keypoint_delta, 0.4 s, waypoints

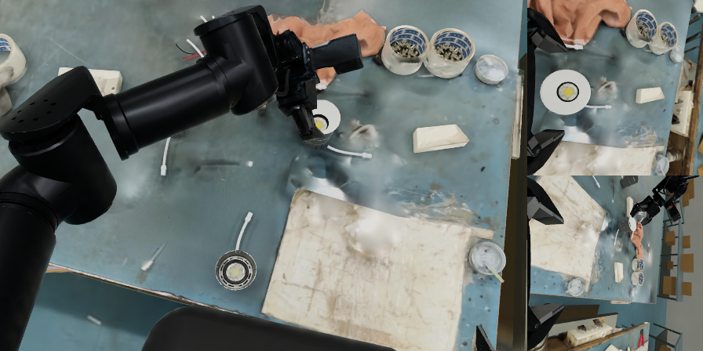R 361 658 51, -5 57 82, 100 0 6, 107. L 120 748 429, 50 87 1, 2 0 -100, 107. Camera 847, 2 93 37, 100 -2 0

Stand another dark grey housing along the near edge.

L508533499498499540499501459
